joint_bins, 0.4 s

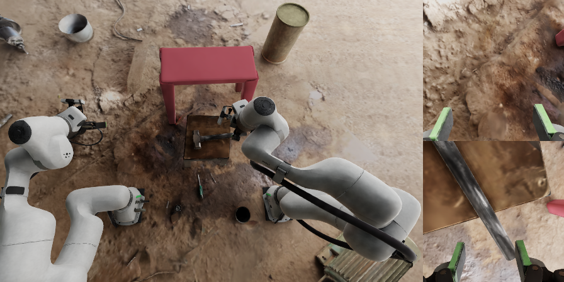R joints 33 -28 11 -135 4 117 -28, 321 -156 369, 14 9 -99, 94 -32 11, 60. L joints 4 -63 7 -161 1 125 10, 344 527 387, 47 -2 -88, 0 -100 3, 91. Camera -1 4 1175, 31 -4 -95, -1 -100 4

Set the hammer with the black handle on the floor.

138 183 144 184 119 108 103 168 128 128 128 128 128 128 128 255
